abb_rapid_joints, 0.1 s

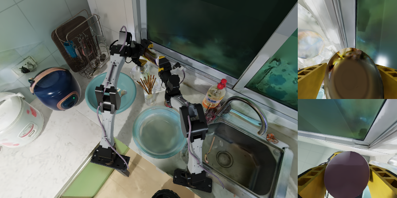R joints 27 127 83 58 -6 84, 554 67 264, 82 52 24, 27 3 -96, 69. L joints 4 135 143 -51 43 -66, 590 153 268, 58 -64 -50, 44 -28 86, 94. Camera -118 -31 981, 49 13 -86, 24 -97 -1
T_ROB_R: MoveAbsJ [26.7,127.0,83.3,57.5,-5.7,84.2], vmax, fine, tool0;
T_ROB_R: g_MoveTo 68.7;
T_ROB_L: MoveAbsJ [3.6,135.2,143.5,-51.5,42.5,-65.7], vmax, fine, tool0;
T_ROB_L: g_MoveTo 94.0;

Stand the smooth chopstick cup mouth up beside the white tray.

T_ROB_R: MoveAbsJ [26.6,126.9,83.1,57.0,-5.9,84.2], vmax, fine, tool0;
T_ROB_R: g_MoveTo 27.6;
T_ROB_L: MoveAbsJ [3.7,134.6,142.9,-50.5,42.8,-66.0], vmax, fine, tool0;
T_ROB_L: g_MoveTo 52.3;
